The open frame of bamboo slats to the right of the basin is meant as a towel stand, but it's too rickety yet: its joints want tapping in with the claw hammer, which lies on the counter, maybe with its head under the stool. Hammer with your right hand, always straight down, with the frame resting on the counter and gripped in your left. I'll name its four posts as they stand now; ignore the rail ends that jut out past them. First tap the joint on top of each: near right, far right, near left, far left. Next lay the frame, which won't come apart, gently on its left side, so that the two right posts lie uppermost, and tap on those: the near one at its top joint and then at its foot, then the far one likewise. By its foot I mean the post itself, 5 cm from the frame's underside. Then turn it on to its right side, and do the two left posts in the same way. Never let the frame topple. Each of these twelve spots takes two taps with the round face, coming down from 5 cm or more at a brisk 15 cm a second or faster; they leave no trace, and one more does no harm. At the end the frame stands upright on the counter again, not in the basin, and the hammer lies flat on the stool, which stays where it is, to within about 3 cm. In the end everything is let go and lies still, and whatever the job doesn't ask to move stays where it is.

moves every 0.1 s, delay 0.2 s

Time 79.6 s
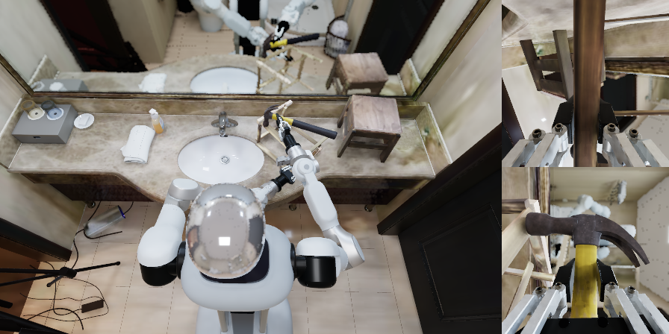C560 R532748460471495595507400496027e586770307 L567801425574510567566513426022e433750360

R504469497506500510490 L498508498
R500491499 L498507498
R498502500 L498507498
R498502500 L498508498
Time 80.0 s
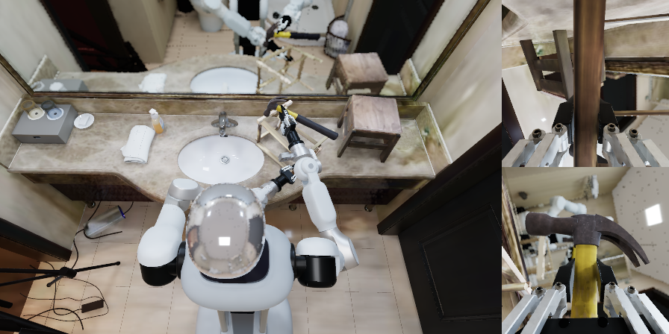C560 R535735460473482595522403488027e583772306 L567801425574510567566513426022e433750360

R498502500 L498508498
L498507498
L498507498
L498508498
L498508498
R514499495 L498507498
R528499490 L498507498
R533498490 L498508498
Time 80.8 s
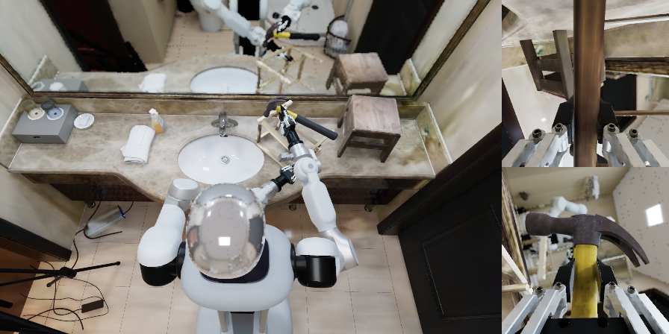C560 R537736458472483594523403489027e585771304 L567801425574510567566513426022e433750360

R532497489 L498508498
R533496488 L498507498
R532497490 L498507498
R532498490 L498508498
